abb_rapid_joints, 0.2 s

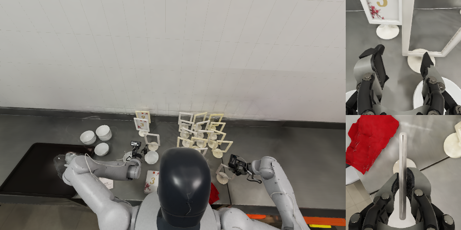R joints 18 16 -4 -114 8 -56 66, 311 -371 197, 25 53 -81, 91 -42 0, 11. L joints 154 37 -117 -122 -40 36 52, 492 252 134, 95 -9 -30, -8 -100 3, 51. Camera -60 35 1157, 65 -1 -76, 3 -100 3
T_ROB_R: MoveAbsJ [18.3,16.2,-3.8,-113.7,7.5,-56.0,65.6], vmax, fine, tool0;
T_ROB_R: g_MoveTo 11.1;
T_ROB_L: MoveAbsJ [153.5,37.2,-117.5,-121.6,-39.9,36.4,52.2], vmax, fine, tool0;
T_ROB_L: g_MoveTo 51.4;

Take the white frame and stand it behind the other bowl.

T_ROB_R: MoveAbsJ [18.3,16.1,-3.9,-113.6,7.5,-56.0,65.5], vmax, fine, tool0;
T_ROB_R: g_MoveTo 0.0;
T_ROB_L: g_MoveTo 51.8;
